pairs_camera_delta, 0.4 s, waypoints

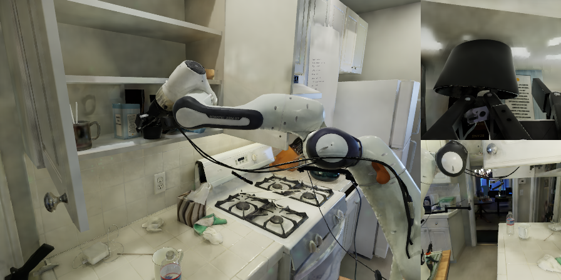R -260 -44 886, -63 52 57, -58 17 -80, 46. Camera 667, 0 -98 -22

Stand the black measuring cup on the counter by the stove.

position x=-3 y=+0 z=+2 rotation rx=+0.9 ry=-0.5 rz=-0.2 grip=-46
